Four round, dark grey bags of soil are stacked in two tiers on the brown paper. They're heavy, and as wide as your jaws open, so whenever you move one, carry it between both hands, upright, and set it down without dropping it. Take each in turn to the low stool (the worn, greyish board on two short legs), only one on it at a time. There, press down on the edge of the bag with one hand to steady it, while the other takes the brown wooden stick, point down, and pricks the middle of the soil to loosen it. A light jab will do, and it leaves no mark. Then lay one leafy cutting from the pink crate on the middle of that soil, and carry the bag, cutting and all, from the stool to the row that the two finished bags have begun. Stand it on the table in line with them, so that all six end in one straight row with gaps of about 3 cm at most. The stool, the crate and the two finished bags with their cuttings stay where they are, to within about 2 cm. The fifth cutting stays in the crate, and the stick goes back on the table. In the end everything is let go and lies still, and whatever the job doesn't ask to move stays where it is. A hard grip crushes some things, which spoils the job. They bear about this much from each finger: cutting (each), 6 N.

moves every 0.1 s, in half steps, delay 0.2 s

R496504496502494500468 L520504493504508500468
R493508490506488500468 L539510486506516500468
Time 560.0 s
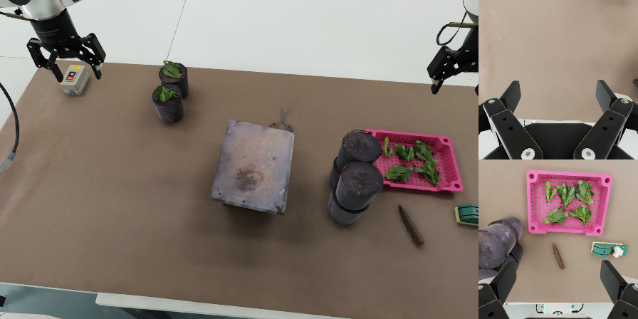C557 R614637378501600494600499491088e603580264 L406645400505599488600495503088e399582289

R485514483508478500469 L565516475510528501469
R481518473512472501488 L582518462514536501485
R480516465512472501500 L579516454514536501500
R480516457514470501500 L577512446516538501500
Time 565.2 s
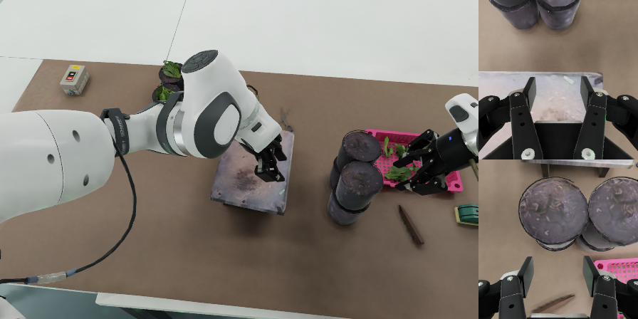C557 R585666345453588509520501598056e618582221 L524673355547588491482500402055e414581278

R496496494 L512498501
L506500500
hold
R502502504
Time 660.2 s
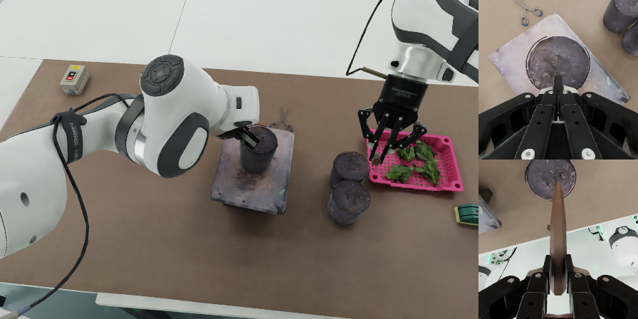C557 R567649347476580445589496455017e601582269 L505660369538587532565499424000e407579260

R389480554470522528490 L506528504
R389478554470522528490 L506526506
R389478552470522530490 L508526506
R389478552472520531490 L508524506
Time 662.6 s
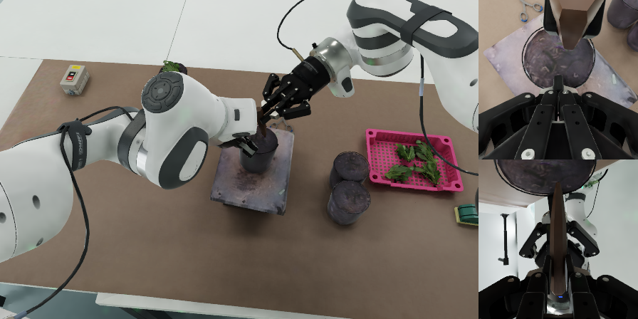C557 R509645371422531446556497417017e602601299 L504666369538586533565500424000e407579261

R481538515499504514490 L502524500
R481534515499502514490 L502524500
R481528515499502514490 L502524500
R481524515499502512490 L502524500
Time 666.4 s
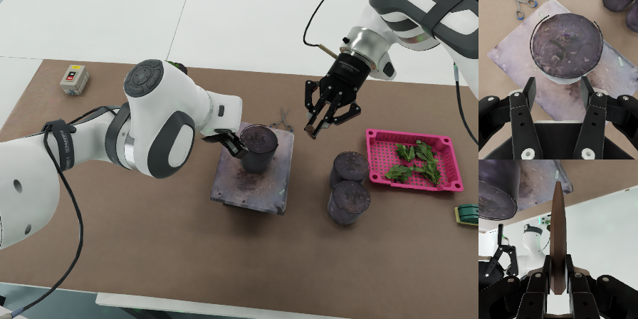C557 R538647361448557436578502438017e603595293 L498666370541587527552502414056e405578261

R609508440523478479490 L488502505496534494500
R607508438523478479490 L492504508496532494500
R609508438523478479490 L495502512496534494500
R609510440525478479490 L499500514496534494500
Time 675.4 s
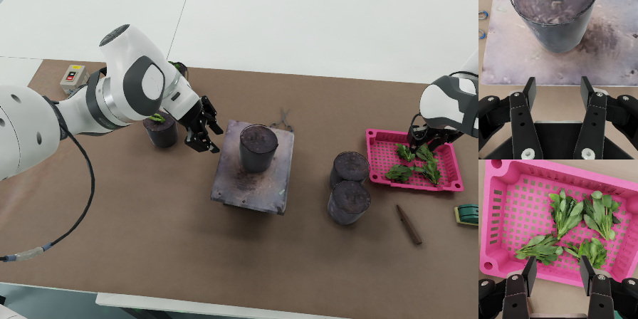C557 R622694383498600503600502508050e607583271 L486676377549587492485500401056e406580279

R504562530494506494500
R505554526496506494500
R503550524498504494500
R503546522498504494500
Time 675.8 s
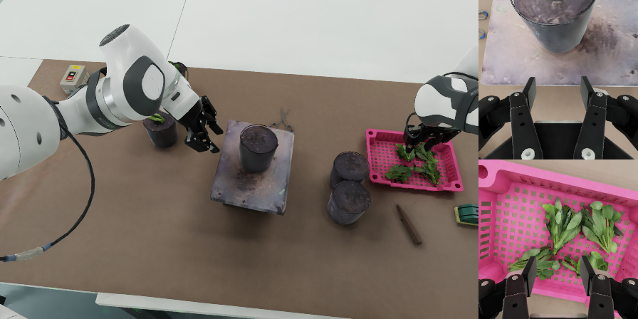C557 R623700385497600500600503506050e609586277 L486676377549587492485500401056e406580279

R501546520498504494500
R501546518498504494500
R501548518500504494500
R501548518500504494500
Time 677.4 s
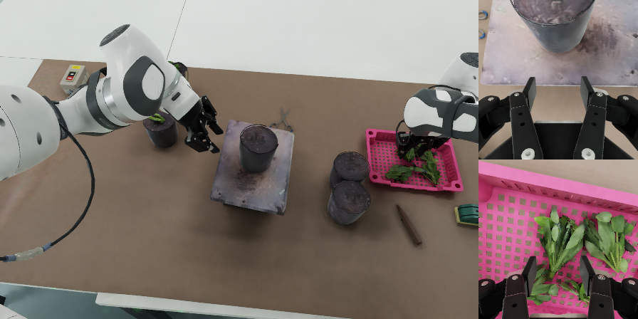C557 R623709388500600499600500505050e610589283 L486676377549587492485500401056e406580279

R500494496
R500496494
R500496494
R500496494
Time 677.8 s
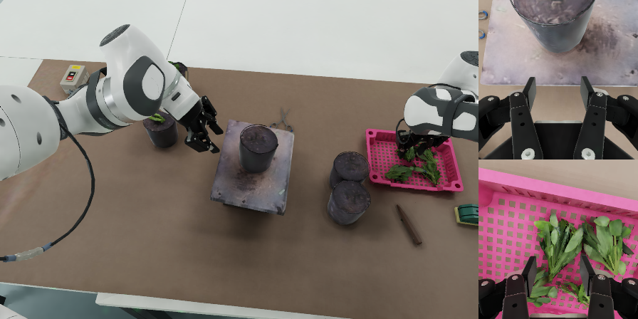C557 R623709389500600500600500505050e610589283 L486676377549587492485500401056e406580279

R500496494
R500496494
R500496494
R500502494
R500508494
R500516496
R500520496
R500524496
R500528498
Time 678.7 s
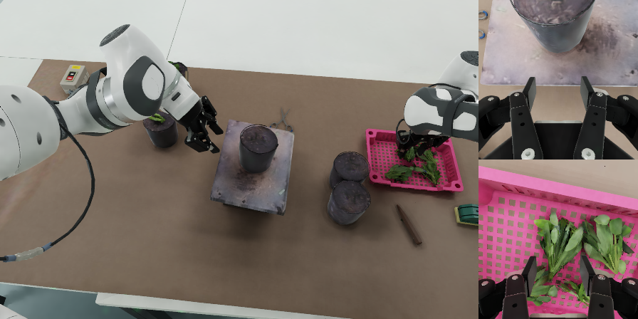C557 R623709388500600499600500505050e610589283 L486676377549587492485500401056e406580279

R500532500
R500534504
R497532512
R495528520
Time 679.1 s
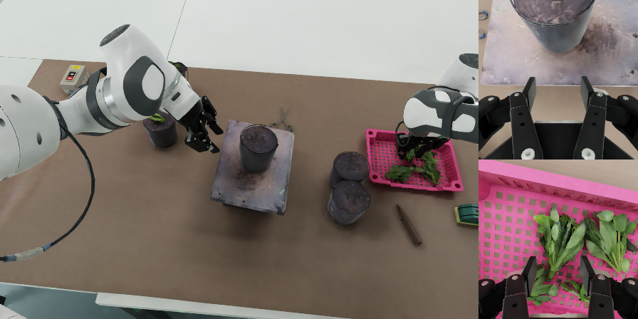C557 R623711387500600498600500505050e610589283 L486676377549587492485500401056e406580279

R491524528
R486518533
R482516533
R480514531
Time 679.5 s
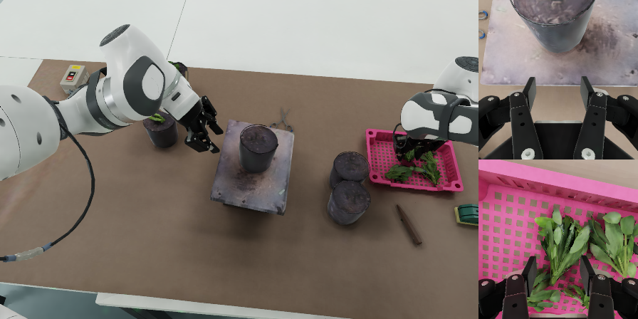C557 R621713388500600498600500505050e610590285 L486676377549587492485500401056e406580279

R481516525
R483516521
R483516519
R481514519
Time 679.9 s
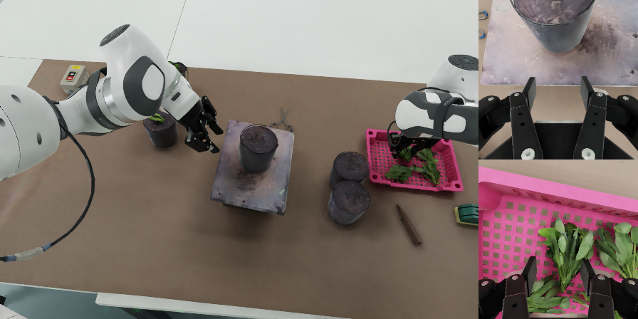C557 R619713390500600499600500505050e610591286 L486676377549587492485500401056e406580279

R485514519
R489514517
R495514516
R499516516
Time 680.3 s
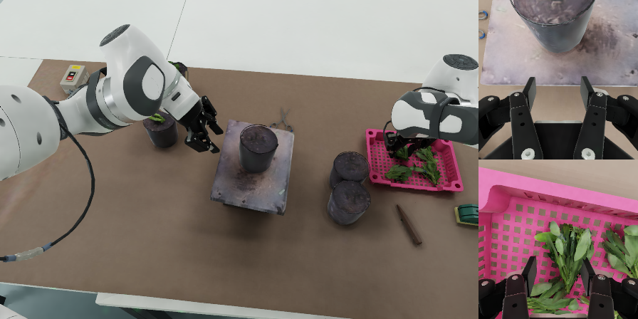C557 R617713390500600499600500505050e609591286 L486676377549587492485500401056e406580279

R499516516
R499516516
R499514516
R499510512
R500506508
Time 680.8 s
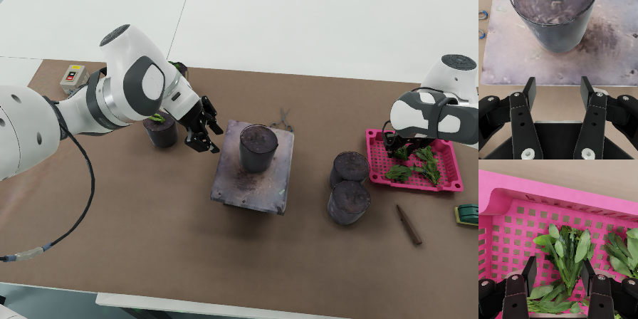C557 R616714391500600499600500505050e609592287 L486676377549587492485500401056e406580279

hold
hold
R500494498
R500496496
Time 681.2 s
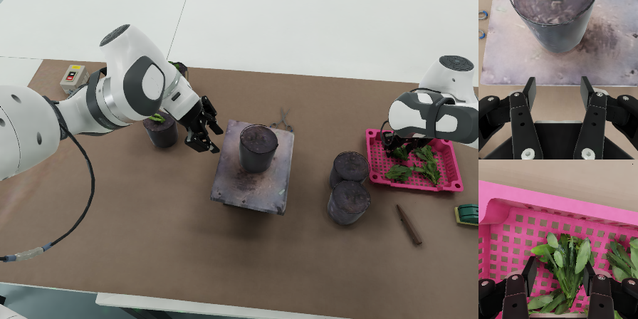C557 R616715392500600499600500505050e609593288 L486676377549587492485500401056e406580279

R500496496
R500496496
R500496496
R500496496
R500496496
R500496496
R500496496500500500476
R500498496500500500476
R500498494500500500478
R500500494
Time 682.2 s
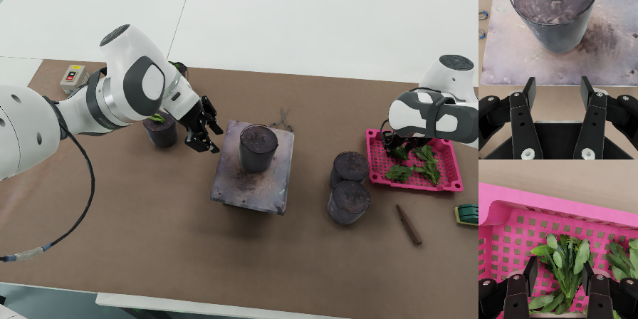C557 R616715393500600500600500505030e609592288 L486676377549587492485500401056e406580279

R500500494
R500502494
R500502494
R500500496
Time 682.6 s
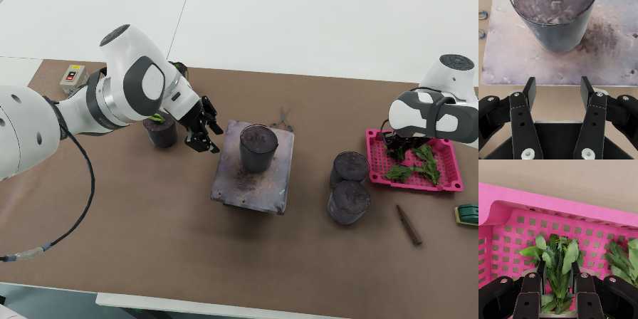C557 R616714393500600500600500505026e609592288 L486676377549587492485500401056e406580279

hold
hold
hold
R500478502
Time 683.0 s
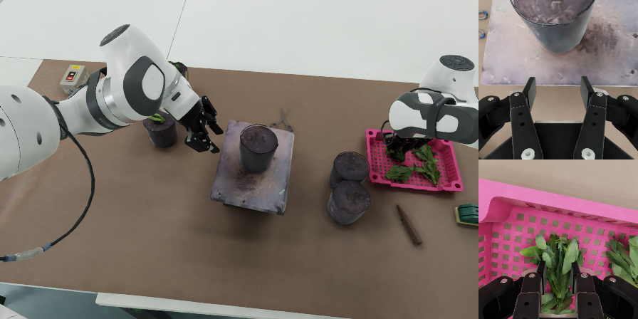C557 R616714392500600499600500505026e609592287 L486676377549587492485500401056e406580279

R500456502
R494424500500496500500
R488400497500490500500
R472372497498476502500
R460356496498462502500
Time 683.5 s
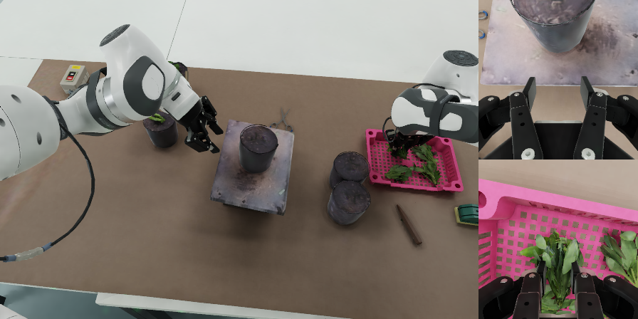C557 R616707392501600500600499505026e608589284 L486676377549587492485500401056e406580279

R444350495498452504500
R430352494498448504500
R404374491498444506500
R380396488498442506500
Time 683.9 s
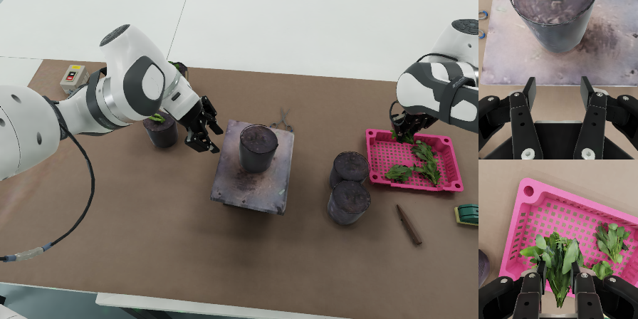C557 R610685390503600500597497524026e605585275 L486676377549587492485500401056e406580279

R376432489498448508500
R378458489498456508500
R388474490496462508500
R416484494495470510500
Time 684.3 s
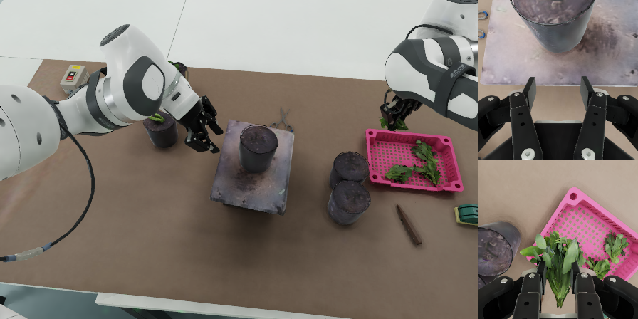C557 R594671387504600501588496548026e601582269 L486676377549587492485500401056e406580279

R418484494495470510500
R412480493495470510500
R400476491496468508500
R412476493498472508500
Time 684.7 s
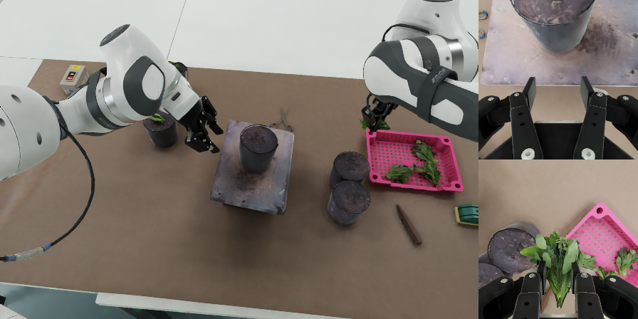C557 R583670386504600501581496558026e599582268 L486676377549587492485500401056e406580279

R410476491498472508500
R410476491496470508500
R402474489496466508500
R416476492496472508500
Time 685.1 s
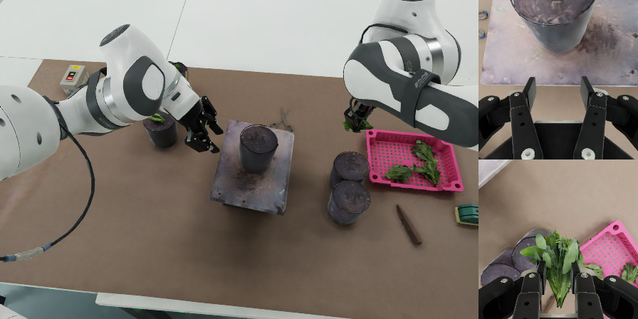C557 R570668383503600501573497569026e597582268 L486676377549587492485500401056e406580279

R412478493496470508500
R410478493496468506500
R400478493494466506500
R414482495494472506500
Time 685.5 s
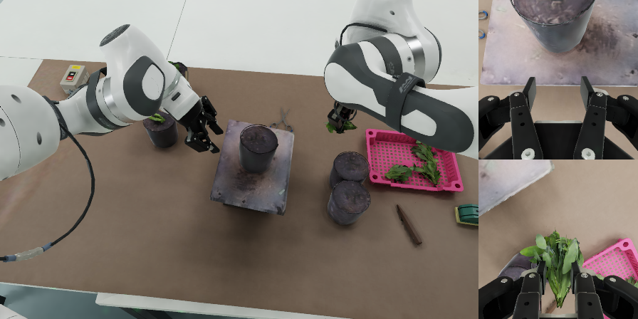C557 R559665381503600502564497576026e595582267 L486676377549587492485500401056e406580279

R412484499494470506500
R410486503494468506500
R402486503494466506500
R416490505494472504500
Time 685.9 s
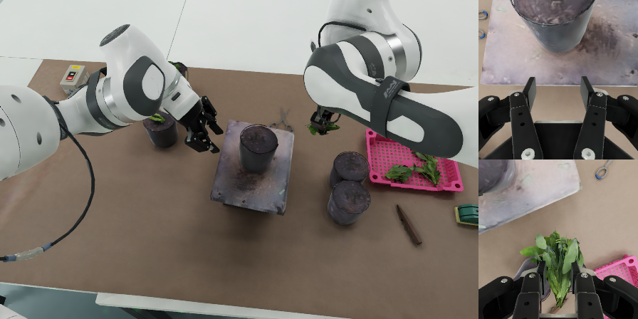C557 R547662378502600502554497584026e593582267 L486676377549587492485500401056e406580279

R414488505496470504500
R412488505496468502500
R402486503496464502500
R416488504494470502500
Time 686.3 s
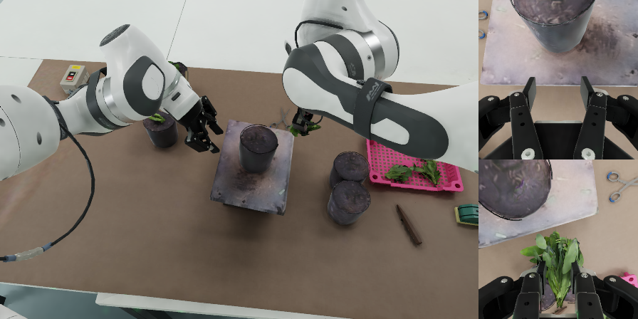C557 R534660376501600502542498591026e591583270 L486676377549587492485500401056e406580279

R412492503494470504500
R412494505494468504500
R412496505494468504500
R427500508494474502500
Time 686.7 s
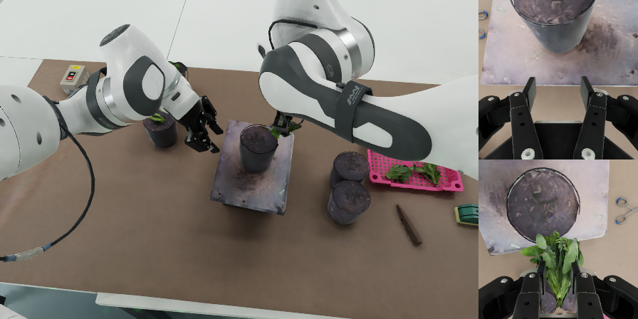C557 R524658374501600502531497595026e589585273 L486676377549587492485500401056e406580279

R443516509494480502500
R457530512494484502500
R463536510494486502500
R467534512496486504500
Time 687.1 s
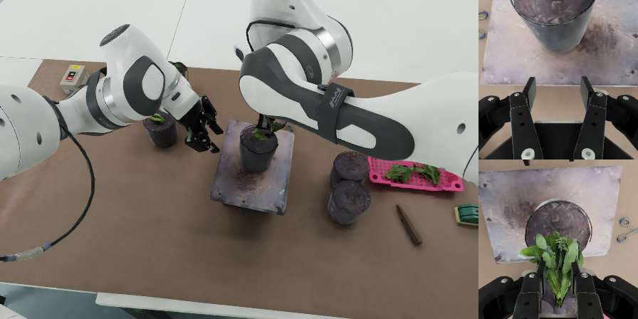C557 R515658373501600502522498597026e587587276 L486676377549587492485500401056e406580279

R469530514496488504500
R475528515498490504500
R479528513498490504500
R481528513498492504500
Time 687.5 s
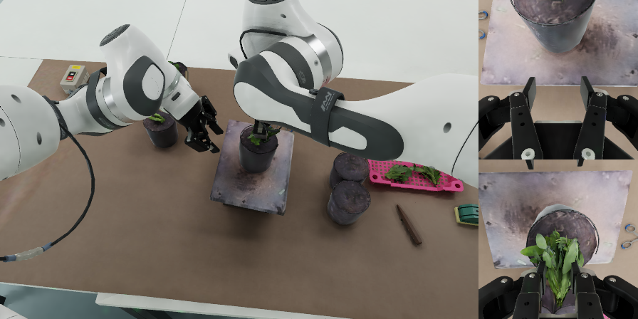C557 R512662373502600500520499598026e586588278 L486676377549587492485500401056e406580279

R483530509498492502500
R483528509498492502500
R483524509500492502500
R483518509500492504500
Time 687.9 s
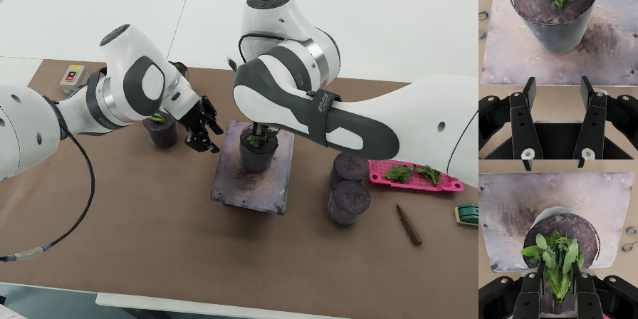C557 R512664373501600500519500598026e586588279 L486676377549587492485500401056e406580279

R486514507500492504500
R486512507498492502500
R488510505498492502500
R488510505498494502500
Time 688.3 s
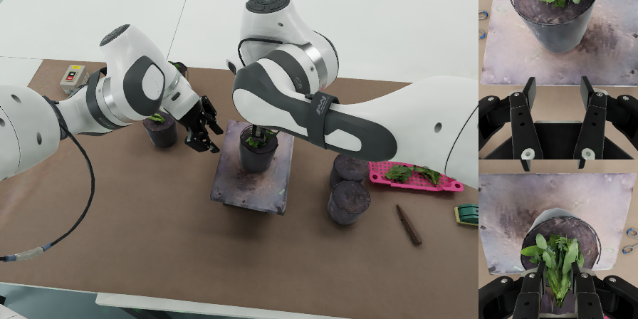C557 R511666373501600500519499598026e585589280 L486676377549587492485500401056e406580279

R488510507498494502500
R490508507
R494504508
R496498508
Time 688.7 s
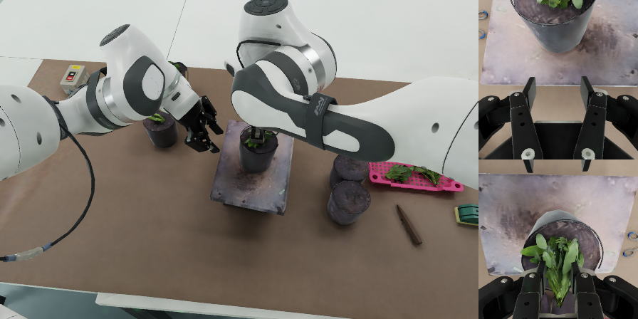C557 R511667373501600500516500599026e585589280 L486676377549587492485500401056e406580279

R496498506
R496498502
hold
hold
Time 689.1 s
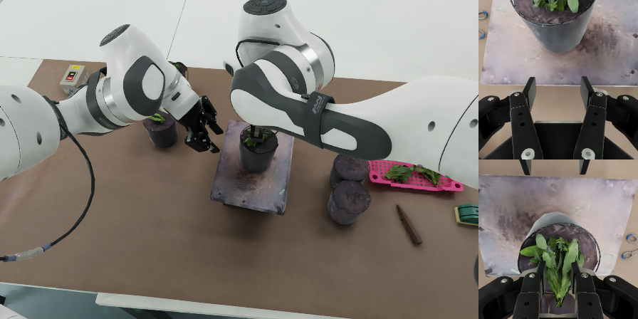C557 R510667374501600500515500599026e585590281 L486676377549587492485500401056e406580279

R500498496
R502498496
R502498496
R502498496
R502498496
R502498496
R502498496
R502498496500502500530
R500500496500502500530
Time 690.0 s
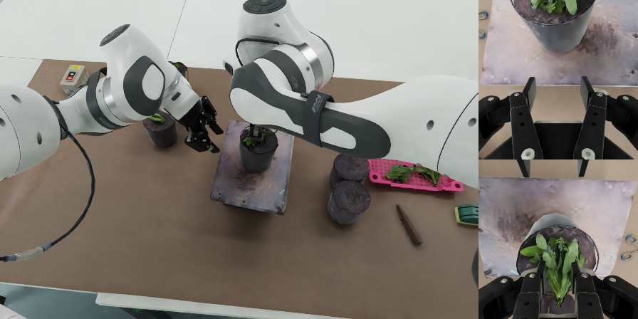C557 R510667375501600500515500599026e585590281 L486676377549587492485500401056e406580279

R500500496500502500528
R502500496500502500514
R502500498
hold
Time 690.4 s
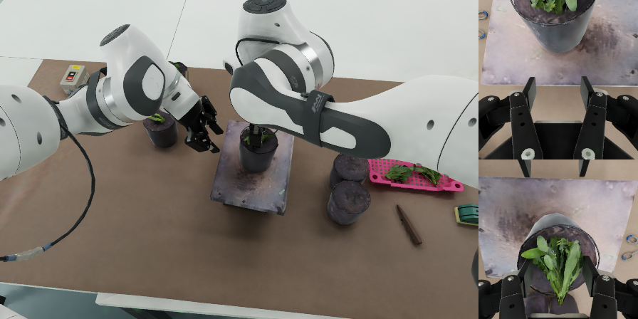C557 R510667374500600500515500599056e585590281 L486676377549587492485500401056e406580279

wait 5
R504478496500500504500 L502500498
R508458496502500506500 L506502498
R526458493503500520500 L512506497
R545466490506498532500 L516508497
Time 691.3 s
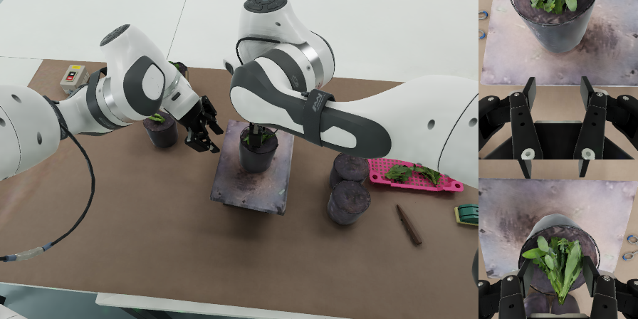C557 R509666374499600499517501599056e586589280 L486676377549587492484500401056e407580279

R563484489510496541500 L522512499
R579498488514496543500 L526512499
R585506481514498543500 L528512501
R581508476516498543500 L528512501
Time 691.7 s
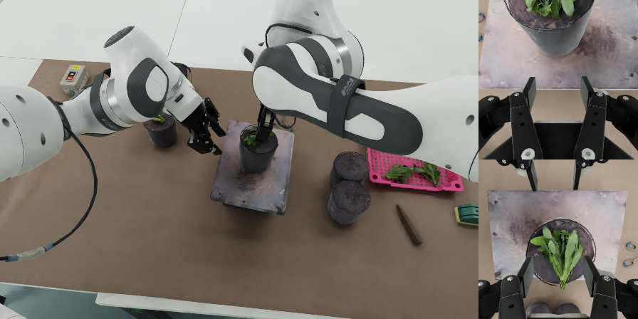C557 R513660374477597500517504599056e590584271 L488677376549587491484499401056e407580279

R571520478516498539500 L526510501
R559530481516498533500 L524510501
R533552486513498521500 L524508501
R512566493510498509500 L524506501
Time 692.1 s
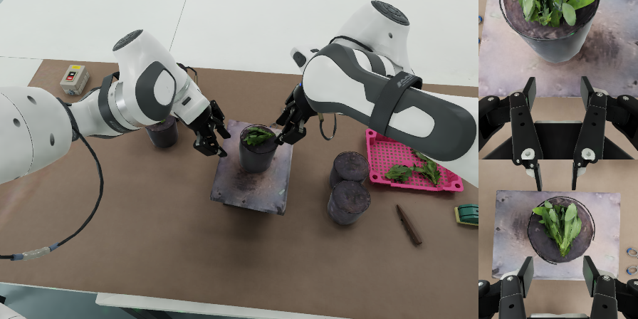C557 R523661371454589504517504599056e593580259 L491679376548587491483499401056e408581281

R500554496506498502500 L520504501
R490550501506496500500 L518504501
R482544505506494500500 L516504501
R480544507506494500500 L516502501
